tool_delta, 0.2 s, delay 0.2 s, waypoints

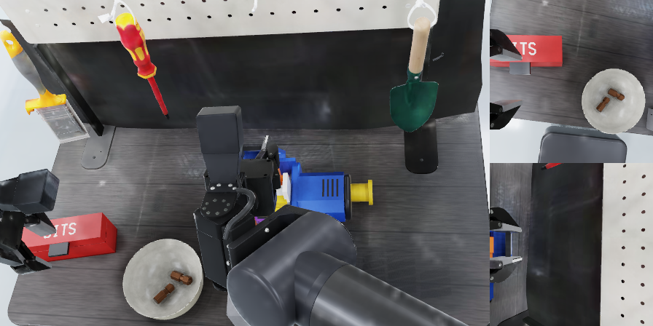R -118 663 427, 7 50 86, 100 1 -8, 32. L -451 739 342, 18 98 1, 6 0 -100, 50. Camera 856, -16 84 52, 98 19 0

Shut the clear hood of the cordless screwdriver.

R450500485500500500495 L500500500500500499499
